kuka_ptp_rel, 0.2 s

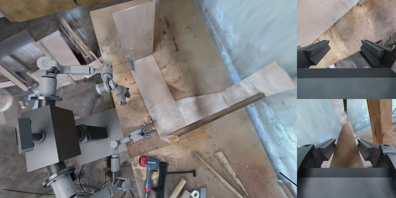R joints 127 -85 -152 -81 -54 71 116, 568 -129 130, 99 11 0, 10 -91 -39, 53. L joints 15 86 -46 -94 -65 123 -60, 428 156 255, 9 -4 -99, -49 -87 -1, 73. Camera 514 -156 1404, 7 22 -97, 95 -30 0

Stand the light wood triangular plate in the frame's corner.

R: PTP_REL {A1 0.62, A2 2.84, A3 -0.05, A4 1.78, A5 0.39, A6 -3.15, A7 3.45}
R: GRIP(12.0)
L: GRIP(74.2)
